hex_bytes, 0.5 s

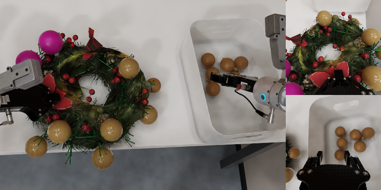R 322 743 357, -24 82 52, 97 21 11, 50. L -58 764 286, 77 57 28, 32 3 -95, 1. Camera 855, 16 92 37, 99 -17 0

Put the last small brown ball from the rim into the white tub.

8554316F27237D2C993028058007FC7F97F27FBF56
